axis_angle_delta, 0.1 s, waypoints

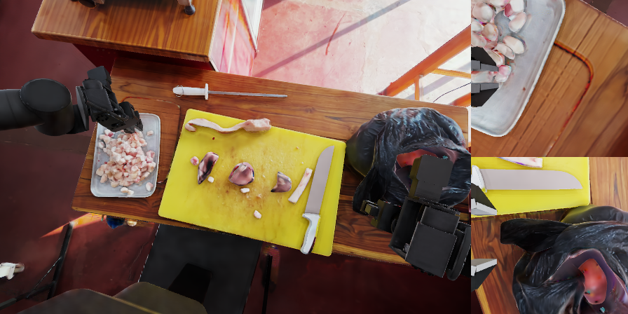R 323 -407 186, 21 -20 -96, -3 -98 19, 54. L 360 310 32, 0 0 -100, 66 -75 1, 14. Camera 240 -70 734, 18 6 -98, 31 -95 0

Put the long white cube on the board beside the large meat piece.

right position: -0.1 0.0 0.0; rotation: 0.92 0.29 0.26 0.1; gripper: 5.4
left position: 0.4 0.0 0.3; rotation: 0.11 -0.16 -0.98 0.6; gripper: 1.2
